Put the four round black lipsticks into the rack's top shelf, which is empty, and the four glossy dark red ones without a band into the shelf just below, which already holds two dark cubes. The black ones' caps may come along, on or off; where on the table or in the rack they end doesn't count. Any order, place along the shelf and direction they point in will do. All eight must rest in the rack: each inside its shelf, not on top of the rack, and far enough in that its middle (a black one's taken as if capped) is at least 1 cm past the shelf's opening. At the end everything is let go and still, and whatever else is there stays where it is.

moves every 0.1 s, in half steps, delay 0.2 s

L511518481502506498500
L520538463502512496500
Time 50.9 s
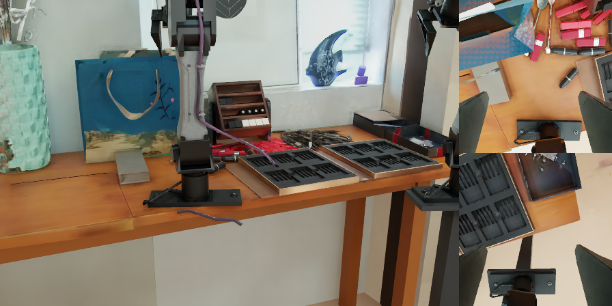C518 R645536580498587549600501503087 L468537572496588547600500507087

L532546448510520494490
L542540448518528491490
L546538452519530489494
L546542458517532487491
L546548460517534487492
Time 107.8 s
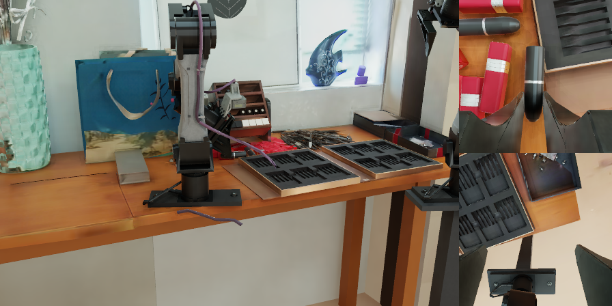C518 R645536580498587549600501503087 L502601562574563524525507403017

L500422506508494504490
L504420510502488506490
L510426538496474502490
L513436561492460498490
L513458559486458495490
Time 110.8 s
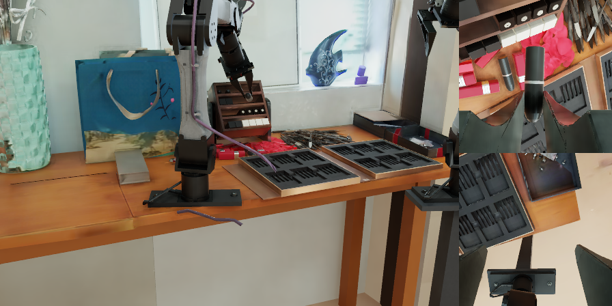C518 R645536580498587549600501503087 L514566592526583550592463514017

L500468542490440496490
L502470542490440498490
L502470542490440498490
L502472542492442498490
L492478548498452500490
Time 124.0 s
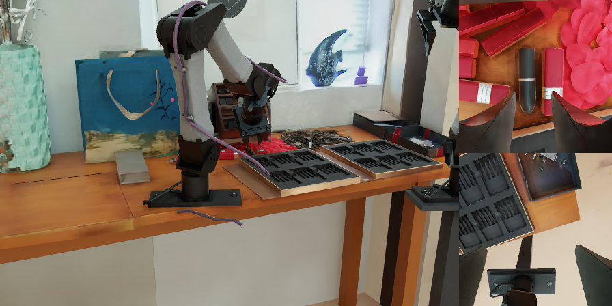C518 R645536580498587549600501503087 L517600580494566575595482524034

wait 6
L500504500498502502495
L498510498496500502495
L496516498494500504495
L494516496494500504495
L492522496494498506495
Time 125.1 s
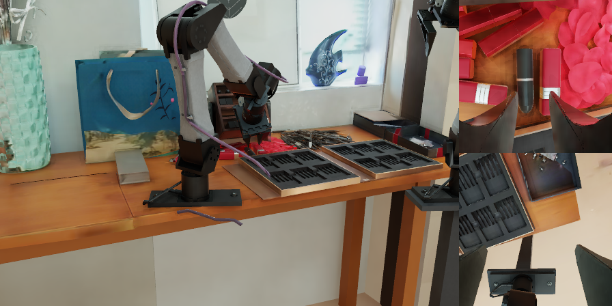C518 R645536580498587549600501503087 L517599580494566575596482523029

L490526494492498506495
L490532494490498506500
L490532494490498508500
L492530496490498506500
L496528496492500506500
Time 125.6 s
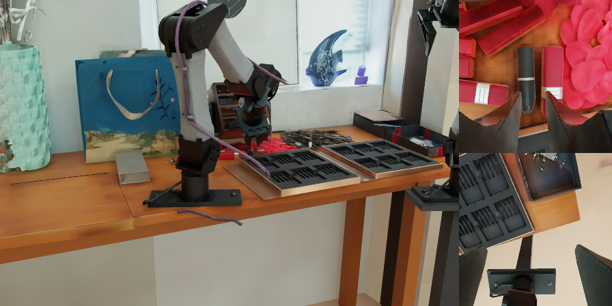C518 R645536580498587549600501503087 L517602580493567574596484523023

L500528494492500506500
L502530492490502506500
L500524494492502506500
L498524494492500506500
L498526492492500506500
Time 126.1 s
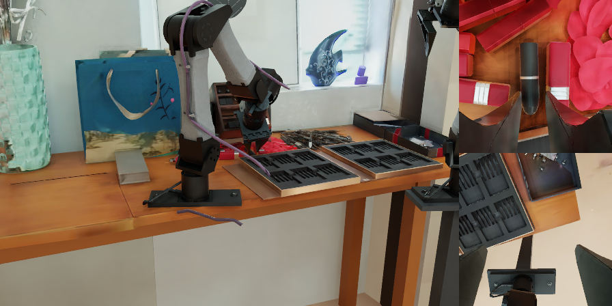C518 R645536580498587549600501503087 L517605580492569572596487523023

L496528492492500506500
L492524494492498506500
L488522497494496504500
L488516497496496504500
L492510496
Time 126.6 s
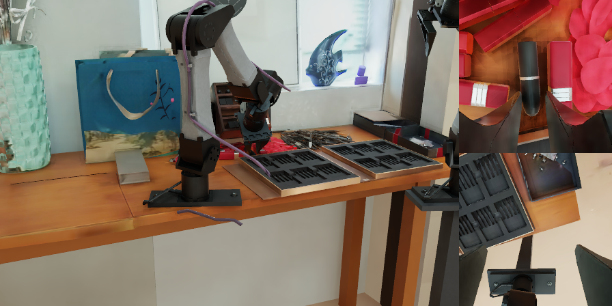C518 R645536580498587549600501503087 L517606580491570570597489524023

L492510496
L492510496
L492510496
L492510496
L492510496
L494510496
L494508496
L494506498
L496504500
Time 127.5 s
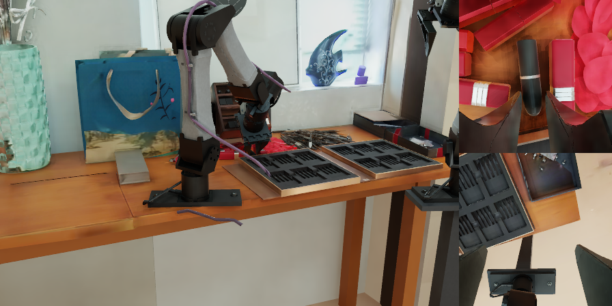C518 R645536580498587549600501503087 L517607579491571570597490524023

L496504500
L496504500
L496504500
L496504500
L496502500
L496500500
L498500500500500500485
L500498500500500500485
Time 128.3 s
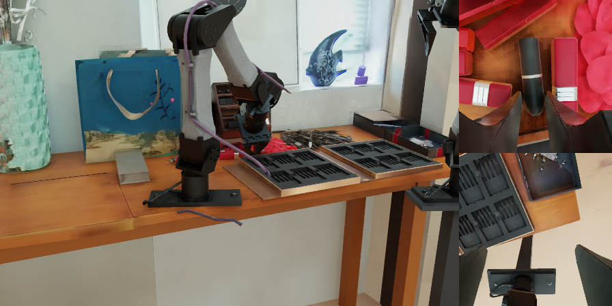C518 R645536580498587549600501503087 L517607579490571569597490524023

L500498500500500500490
L500498500500500500491
L500498502500500500491
hold
L504482504506500496490
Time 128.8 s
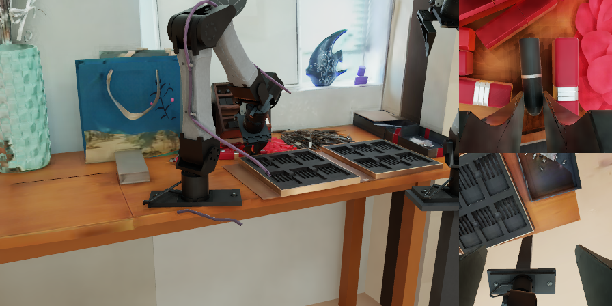C518 R645536580498587549600501503087 L517607579490572569597491524018

L506468508510500492490
L504468508510500492490
L504472506508500494490
L498472496502500498490
L492466490498500502490
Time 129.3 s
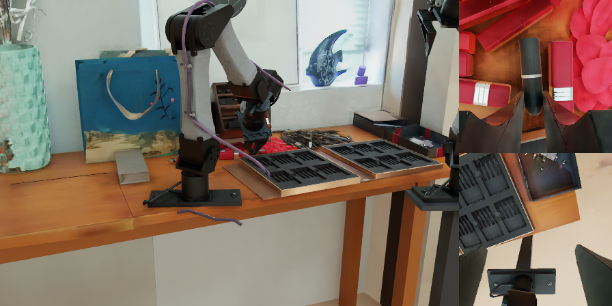C518 R645536580498587549600501503087 L517605580491570571596488524018

L498450496
L504438506506500496490
L506424502510496494490
L508414498512494493490
L518398507509490482490
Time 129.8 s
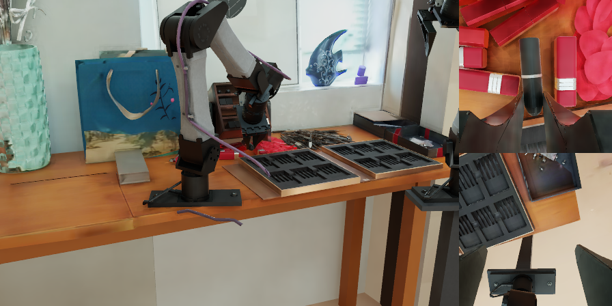C518 R645536580498587549600501503087 L515599577488573567597493524018

L529386519505490470490
L538394538496488458490
L544410548488486451490
L545430554483486447490
L544450548481488445490
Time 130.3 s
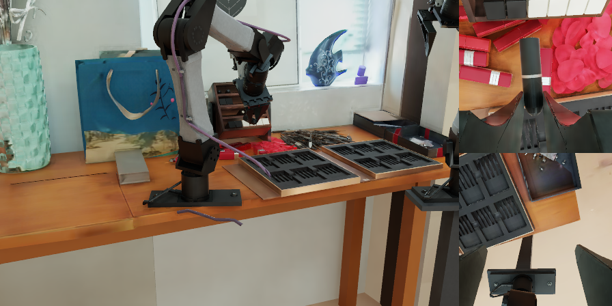C518 R645536580498587549600501503087 L517580581491574566593483531018

L538454544483488443490
L536450544485488441490
L534450542485488439490
L534450542485490439490
L534452540485490441490
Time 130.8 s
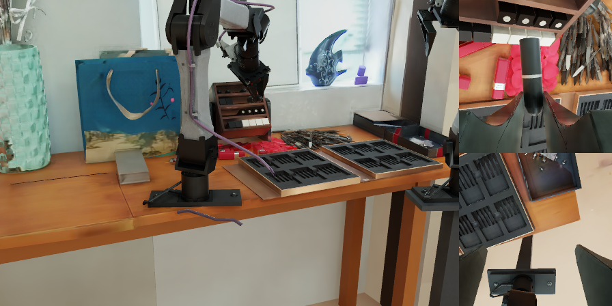C518 R645536580498587549600501503087 L521567594509580559577457547018

L534452538485492443490
L532464537490496454490
L528478533496500466490
L523488525499502476490
L517490523503502482490
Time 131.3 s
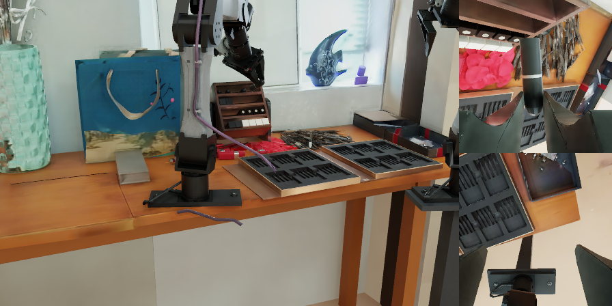C518 R645536580498587549600501503087 L523560604526579556558441556018

L515488523503502484490
L513488521503504488490
L511492519504506490490
L509496520506508494490
L507498518506508496490
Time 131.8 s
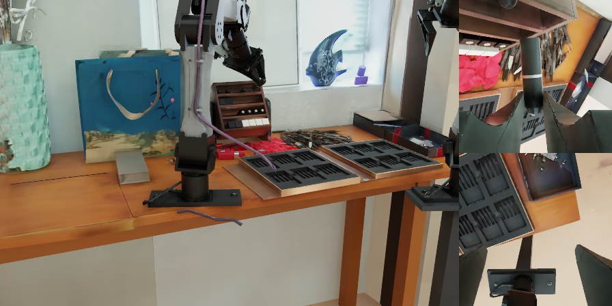C518 R645536580498587549600501503087 L524560607530577556555438556018

L507498514506508498490
L506494508506508496490
L508492506504508496490
L508492504504508496490
L508492504504506496490
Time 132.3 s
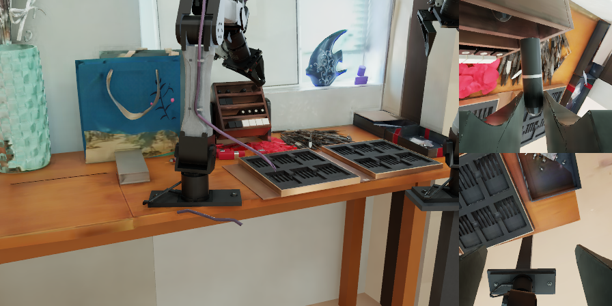C518 R645536580498587549600501503087 L523561610530576557555437555018

L508494502502506496490
L508494502502506496490
L508494502502506496490
L508494502502506496490
L508494502502506496490
L508496502502506496490
L508496502502504496490
L506498502
